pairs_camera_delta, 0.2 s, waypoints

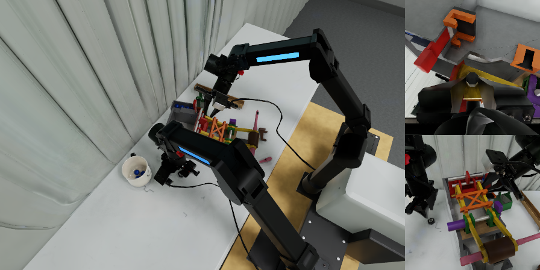R 19 -71 886, -43 86 26, 90 38 22, 20. L -81 123 881, 2 51 86, 78 53 -33, 43. Camera 874, -1 -52 -86

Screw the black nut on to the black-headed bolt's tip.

R: position x=+0 y=+0 z=+1 rotation rx=-0.2 ry=-0.4 rz=-0.2 grip=-20 | L: position x=+0 y=+14 z=+20 rotation rx=+0.0 ry=+0.0 rz=-0.1 grip=+1
